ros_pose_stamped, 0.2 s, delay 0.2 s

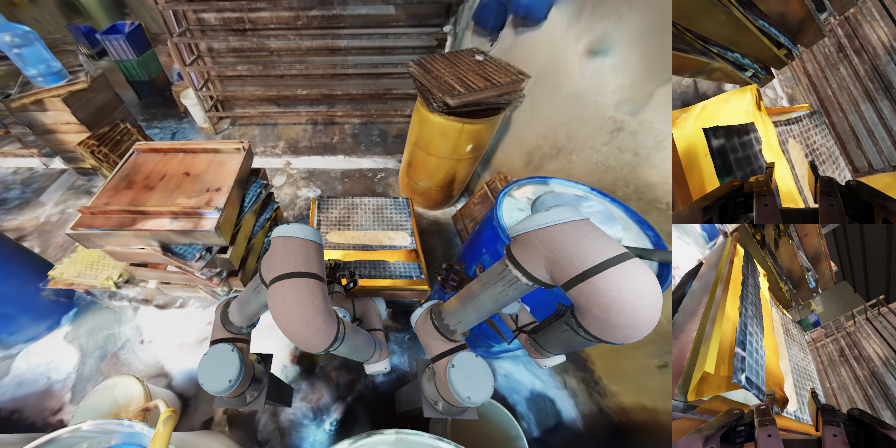R 415 -386 773, 69 67 -26, 47 -15 87, 36. L 410 66 793, 88 16 -45, 48 -39 79, 36. Camera -109 -3 1724, 62 4 -78, 4 -100 -2
right_pose: {position: {x: 0.4151, y: -0.3856, z: 0.7730}, orientation: {x: 0.466, y: 0.644, z: 0.597, w: 0.106}}
right_gripper: {position: 0.0363}
left_pose: {position: {x: 0.4104, y: 0.0658, z: 0.7931}, orientation: {x: 0.689, y: 0.502, z: 0.470, w: 0.227}}
left_gripper: {position: 0.0360}

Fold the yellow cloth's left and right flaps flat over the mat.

right_pose: {position: {x: 0.4250, y: -0.3894, z: 0.7727}, orientation: {x: 0.503, y: 0.625, z: 0.589, w: 0.098}}
right_gripper: {position: 0.0359}
left_pose: {position: {x: 0.4285, y: 0.0926, z: 0.7915}, orientation: {x: 0.748, y: 0.440, z: 0.452, w: 0.207}}
left_gripper: {position: 0.0365}
